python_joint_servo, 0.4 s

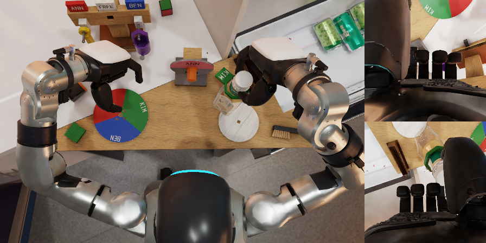R joints -99 -82 39 -15 12 46 77, 284 -104 245, -9 68 -73, 99 11 -1, 37, tips -65 74 187, -70 128 192, -56 85 122, -74 95 116, -93 101 109. L joints -91 85 -53 16 -28 -13 -77, 281 155 187, -31 -40 -86, -83 55 5, 72, tips -25 -49 200, -26 -141 207, -29 -83 134, -49 -87 131, -70 -93 128. Camera 81 27 878, 18 0 -98, -1 -100 0
right.servo_j([-1.720, -1.436, 0.676, -0.266, 0.216, 0.807, 1.340])
right.gripper.move(0.037)
right.move_thumb(-0.065, 0.074, 0.187)
right.move_index(-0.070, 0.128, 0.192)
right.move_middle(-0.056, 0.085, 0.122)
right.move_ring(-0.074, 0.095, 0.116)
right.move_little(-0.093, 0.101, 0.109)
left.servo_j([-1.586, 1.489, -0.921, 0.272, -0.488, -0.223, -1.342])
left.gripper.move(0.072)
left.move_thumb(-0.025, -0.049, 0.200)
left.move_index(-0.026, -0.141, 0.207)
left.move_middle(-0.029, -0.083, 0.134)
left.move_ring(-0.049, -0.087, 0.131)
left.move_little(-0.070, -0.093, 0.128)

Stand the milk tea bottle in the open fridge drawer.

right.servo_j([-1.685, -1.535, 0.679, -0.048, 0.200, 0.630, 1.387])
right.gripper.move(0.021)
right.move_thumb(-0.065, 0.073, 0.187)
left.gripper.move(0.080)
left.move_thumb(-0.025, -0.050, 0.200)
